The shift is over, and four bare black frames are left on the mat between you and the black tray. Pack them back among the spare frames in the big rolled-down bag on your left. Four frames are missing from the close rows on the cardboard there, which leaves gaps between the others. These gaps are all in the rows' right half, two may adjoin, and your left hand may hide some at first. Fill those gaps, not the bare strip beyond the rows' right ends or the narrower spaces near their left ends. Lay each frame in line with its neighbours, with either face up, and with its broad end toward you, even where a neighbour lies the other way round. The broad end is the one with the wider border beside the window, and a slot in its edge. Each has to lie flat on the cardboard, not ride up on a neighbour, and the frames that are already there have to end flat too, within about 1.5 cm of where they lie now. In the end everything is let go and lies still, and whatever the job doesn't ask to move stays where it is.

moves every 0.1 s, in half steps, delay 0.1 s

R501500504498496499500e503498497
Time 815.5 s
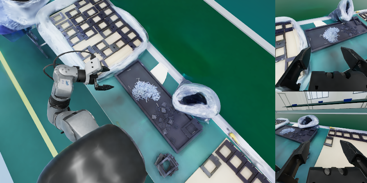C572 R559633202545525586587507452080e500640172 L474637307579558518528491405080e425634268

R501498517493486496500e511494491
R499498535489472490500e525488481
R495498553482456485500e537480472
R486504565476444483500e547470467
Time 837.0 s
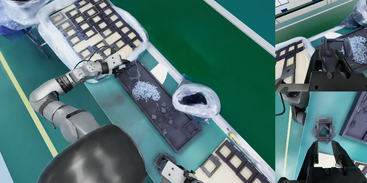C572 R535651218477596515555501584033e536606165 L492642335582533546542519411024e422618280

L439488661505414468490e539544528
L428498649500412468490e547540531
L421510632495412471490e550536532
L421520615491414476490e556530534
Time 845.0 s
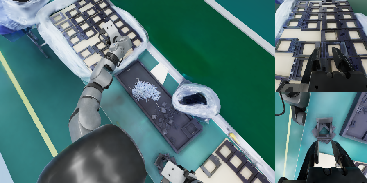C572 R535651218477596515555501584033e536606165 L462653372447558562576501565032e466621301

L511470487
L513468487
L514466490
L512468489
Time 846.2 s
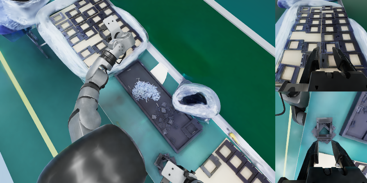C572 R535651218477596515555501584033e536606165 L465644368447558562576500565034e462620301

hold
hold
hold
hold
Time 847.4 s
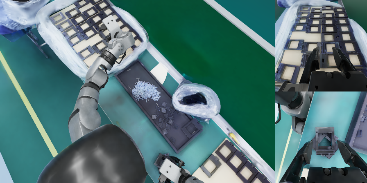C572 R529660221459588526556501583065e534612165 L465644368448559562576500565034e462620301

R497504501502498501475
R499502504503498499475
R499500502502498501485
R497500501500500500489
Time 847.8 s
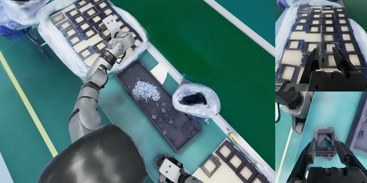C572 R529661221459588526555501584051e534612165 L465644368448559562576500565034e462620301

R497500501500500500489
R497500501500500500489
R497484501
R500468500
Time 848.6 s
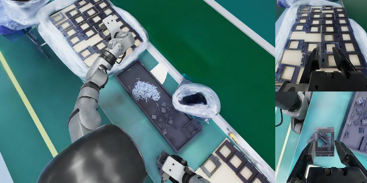C572 R532650226462589527554497584051e538608168 L465644368448559562576500565034e462620301

R508464515497504508490
R502486501496504507490
R497500495496502505490
hold
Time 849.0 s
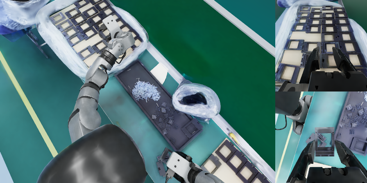C572 R533646228460588527555500584051e541606171 L465644368448559562576500565034e462620301

hold
R503496499
R502496501
hold
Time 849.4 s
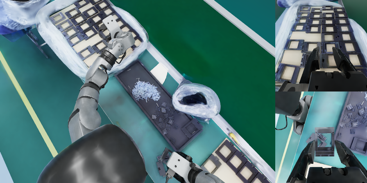C572 R533646228459588526555500584051e541606171 L465644368448559562576500565034e462620301

hold
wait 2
R499500502e500502500
R496500511505498504490e504508506
R491500527511494510490e508516513
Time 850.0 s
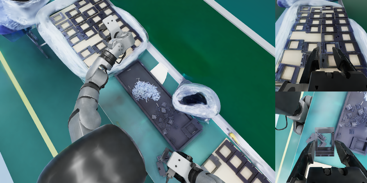C572 R533645229460587527555500584051e542607172 L465644368448559562576500565034e462620301

R482502540517490518490e513526523
R474500552519486524490e518532534
R462500561523480527490e521536545
R453498571524474529490e523536556
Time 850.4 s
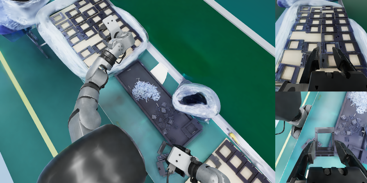C572 R529645238447578533548496588051e545611178 L465644368448559562576500565034e462620301

R443498574523470531490e525534570
R432496576521464530490e525528582
R421496572518458527490e521522594
R412498565514452522490e517510605
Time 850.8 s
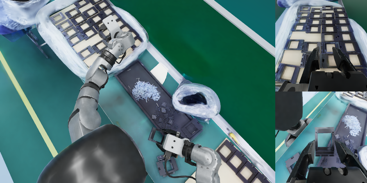C572 R518643252428562530529489595051e549616192 L465644368448559562576500565034e462620301

R407502555509448516490e510500613
R406508546505446510490e501488616
R408518534502446501490e490476617
R418526523501448492490e481466612
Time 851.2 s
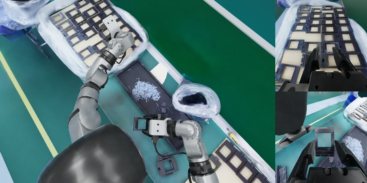C572 R500644262418558503493484599051e548614214 L465644368448559562576500565034e462620301

R430536512499448485490e471458604
R446542505499452478490e461454597
R461546502500456470490e454452586
R481546500501460466490e450454574
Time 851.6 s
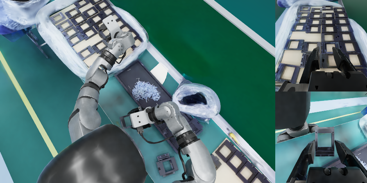C572 R491650264429568482465487593051e543608230 L465644368448559562576500565034e462620301

R495544503501464465490e447458562
R507540504503468465490e449462550
R515532507505474468490e453466539
R518524508505480472490e461472529
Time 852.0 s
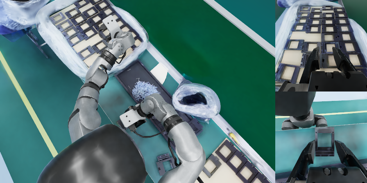C572 R490657264450581469443496582051e535601240 L465644368448559562576500565034e462620301

R516518508505486479490e470480519
R513510506503490486490e481488513
R507504504502496494490e489494507
R503500503
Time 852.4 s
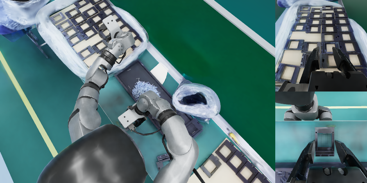C572 R492659264460586468437500578051e530598243 L465644368448559562576500565034e462620301

hold
hold
hold
hold
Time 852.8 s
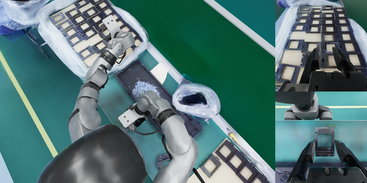C572 R492659264461586468437500578051e530598243 L465644368448559562576500565034e462620301

hold
hold
hold
R500522500
R500540500
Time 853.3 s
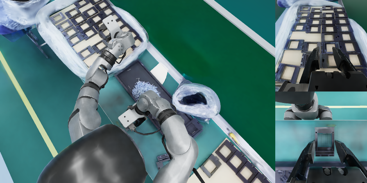C572 R492660264460586468437500578051e530598244 L465644368448559562576500565034e462620301

R504538501
R506520502
R506508502
R503506499501498498514
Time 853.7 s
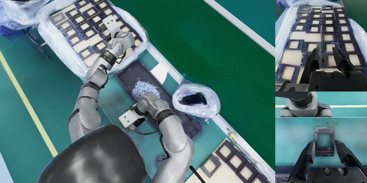C572 R492664265460586468437500578051e529602244 L465644368448559562576500565034e462620301

R501504498500498500511
R501504498500498500507
R501504498
hold
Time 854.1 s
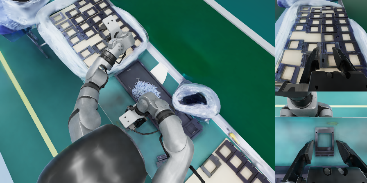C572 R492664265460586468437499577061e529601244 L465644368448559562576500565034e462620301

hold
R501466498
R501430498
R494438498
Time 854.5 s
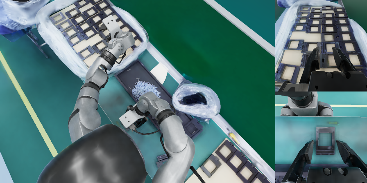C572 R493660265462587469436499577061e529600244 L465644368448559562576500565034e462620301

R489470496
R492492497
R496496501
R497496501
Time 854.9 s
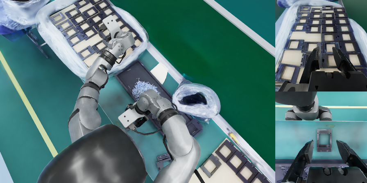C572 R492656265461586468436499577061e530595243 L465644368448559562576500565034e462620301

R497496501
R497496501
hold
hold
R504500499501498498500e501500498
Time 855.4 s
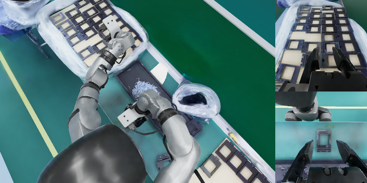C572 R492656265460586468437499577061e530595243 L465644368448559562576500565034e462620301

R510500497504492499500e506498496
R520500490511482499500e513496492
R532502481517468499500e522494486
R540502469519458500500e525494481
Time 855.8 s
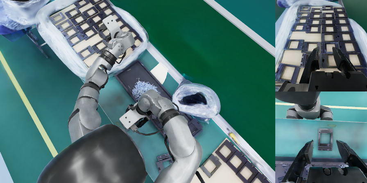C572 R496655263464588469430496572061e532594242 L465644368448559562576500565034e462620301

R546504459519448500500e529494478
R554504447517440499500e532494475
R560504436515434499500e533494471
R568504424510430497500e532494467
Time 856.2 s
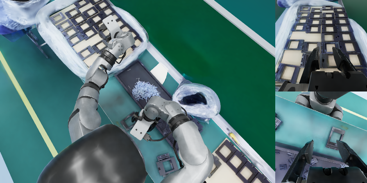C572 R506656256474592470412490546061e538593237 L465644368448559562576500565034e462620301

R575504416504428495500e531494464
R583502410498428493500e529494463
R588500408494430492500e527494463
R590496410489434490500e525494464
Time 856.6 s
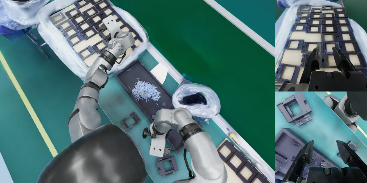C572 R520655242490593464401493508061e544591230 L465644368448559562576500565034e462620301

R588494414485442489500e520496467
R581492422483450488500e517496470
R571492433485458489500e513498473
R556492447486468491500e511500480
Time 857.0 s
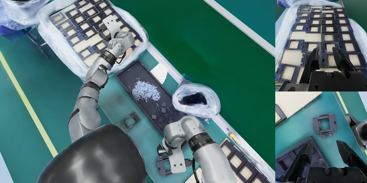C572 R535654229508590457402499480061e547590225 L465644368448559562576500565034e462620301

R539494465489478494500e506500487
R519498481492488497500e501502496
R508502490494494498500
R503502492
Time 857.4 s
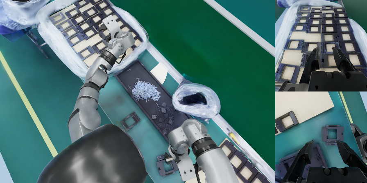C572 R539652226514588455404501471061e548590223 L465644368448559562576500565034e462620301

R503502492
R503502492
R503502492
R502502494
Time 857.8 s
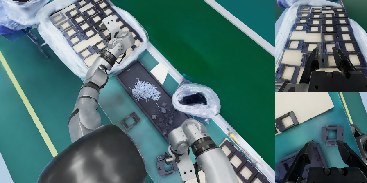C572 R539653225515588455404501471061e548590223 L465644368448559562576500565034e462620301

R501502496
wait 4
L499500502e500502500
L498500506504504501500e496502499
L496498511508508501500e491506497
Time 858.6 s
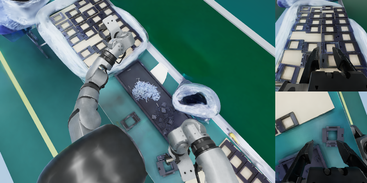C572 R540653225515587454404501470061e548590223 L465644368447558562576500565034e461620301

L499496516514512503500e484508497
L501488523518516502500e480510495
L500484530522522503500e477510494
L504482531526528505500e471512492
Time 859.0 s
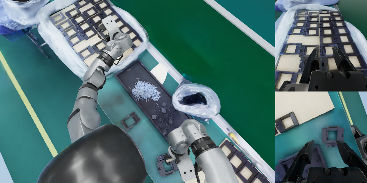C572 R540653225515587454404501470061e548590223 L464644372453552571582497557034e458622300

L506474532530532506500e465512490
L513468530532538507500e461512489
L521460526532544507500e458510486
L529454520533550509500e455506485
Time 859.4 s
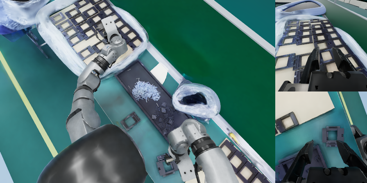C572 R540653225515587454404501470061e548590223 L465641376468537587593495536034e452624298

L539448511534554512500e453502484
L549448500533558513500e451500481
L560448485533564515500e452496479
L571450471530570519500e452492479
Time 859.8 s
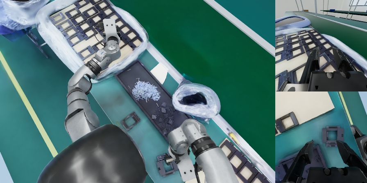C572 R540653225515587454404501470061e548590223 L473636376499520598600501500034e443624295

L579454453526574522500e452488479
L588462435523578525500e455482478
L590474414520580528500e456478479
L590488397515584530500e458476480
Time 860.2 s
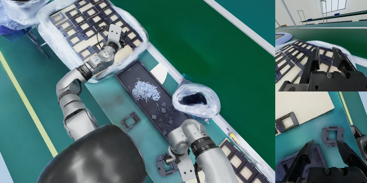C572 R540653225515587454404501470061e548590223 L488633365543514589587520455034e434622291

L585500379511586531500e463472479
L576512363508586532500e466470482
L563524350503586535500e470468483
L550534340499586535500e474466485
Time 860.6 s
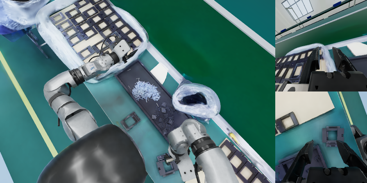C572 R540653225515587454404501470061e548590223 L502640337581530550539536415034e427615287

L531538335494584536500e477466486
L513542331492582535500e481466487
L493542333490578537500e485468489
L479538339488574536500e488468492
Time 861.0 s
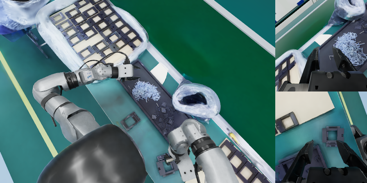C572 R540653225515587454404501470061e548590223 L504648310586551508490533406034e424610285

L463534348487570533500e490470492
L455528360485566531500e494472494
L448522374484560528500e496476494
L444514390485554526500e496478494
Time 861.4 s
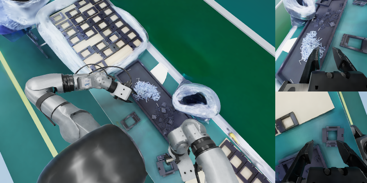C572 R540653225515587454404501470061e548590223 L497654283568566469446517417034e423605284

L443510407485546525500e496480494
L448506423488538521500e497482495
L455502438490530516500e497486495
L467500455492522512500e497490495
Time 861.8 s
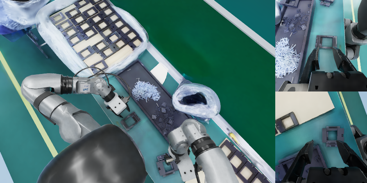C572 R540653225515587454404501470061e548590223 L487656268548571449425503434034e423602284

L477498473494512506500e497494497
L489498488495504503500e497496497
L495498496
hold
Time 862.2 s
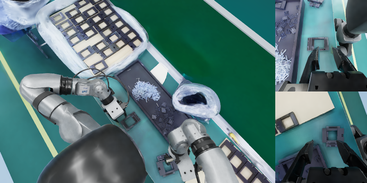C572 R540653225515587454404501470061e548590223 L485656265543571445421500439034e423601284

hold
hold
hold
hold
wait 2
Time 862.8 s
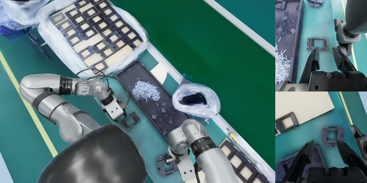C572 R540653225515587454404501470061e548590223 L485656265543571445421500439034e423601284

hold
L496500501e492508491
L492502497501498503500e481532476
L491502495e474554464
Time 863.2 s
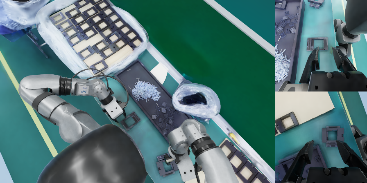C572 R540653225515587454404501470061e548590223 L485655266545570445422500437034e421603282

L491504489501500503500e481554468
L491506489e493528483
L492506491
L496504494
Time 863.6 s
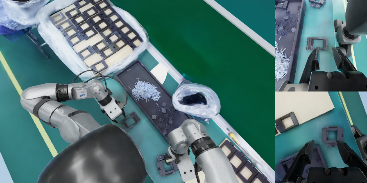C572 R540653225515587454404501470061e548590223 L484656265545571446423500436034e419609278

L497502495
L499502496
hold
hold
